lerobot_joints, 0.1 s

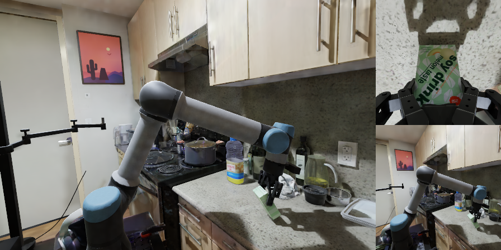R joints -207 -62 85 -97 -92 -3, 584 -150 87, -25 10 -96, -39 -92 1, 62. Camera 21 -655 476, 42 90 -11, 90 -43 -6
{"j1.pos": -206.5, "j2.pos": -62.1, "j3.pos": 84.9, "j4.pos": -96.9, "j5.pos": -91.6, "j6.pos": -3.3, "grip.pos": 73}

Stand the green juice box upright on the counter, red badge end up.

{"j1.pos": -206.3, "j2.pos": -57.8, "j3.pos": 77.6, "j4.pos": -87.7, "j5.pos": -91.6, "j6.pos": -3.1, "grip.pos": 73}
